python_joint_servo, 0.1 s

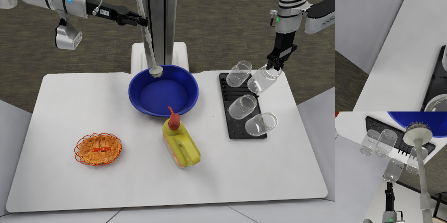R joints 12 85 -105 -94 121 68 71, 259 -32 341, 2 96 -29, -91 -10 -40, 15. L joints -17 -76 110 113 -31 -94 -60, 320 424 208, 30 35 -88, 42 -88 -21, 6. Camera 648 13 650, -36 3 -93, 4 100 2
right.servo_j([0.211, 1.483, -1.825, -1.640, 2.120, 1.183, 1.244])
right.gripper.move(0.015)
left.servo_j([-0.295, -1.333, 1.913, 1.981, -0.544, -1.642, -1.044])
left.gripper.move(0.006)

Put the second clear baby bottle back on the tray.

right.servo_j([0.210, 1.525, -1.826, -1.589, 2.121, 1.189, 1.172])
right.gripper.move(0.000)
left.servo_j([-0.284, -1.362, 1.945, 1.946, -0.505, -1.600, -1.042])
left.gripper.move(0.000)
